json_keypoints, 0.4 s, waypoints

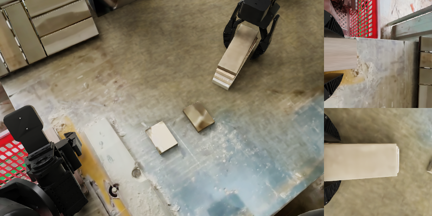R 498 -374 11, -16 28 -95, 86 51 0, 63. L 477 149 16, 64 5 -76, 7 -100 -1, 63. Camera 158 46 670, 40 -21 -89, -47 -88 0
{"right": {"points": [517.8, -406.6, 125.0, 462.3, -394.7, 11.4, 534.2, -352.5, 11.3]}, "left": {"points": [400.3, 143.2, 108.1, 480.3, 107.7, 16.1, 474.6, 190.4, 16.6]}}

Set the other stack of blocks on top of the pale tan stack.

{"right": {"points": [500.2, -375.1, 126.4, 444.8, -361.8, 13.3, 514.4, -319.8, 13.3]}, "left": {"points": [353.8, 141.4, 108.3, 433.5, 106.4, 16.1, 428.2, 187.5, 16.6]}}
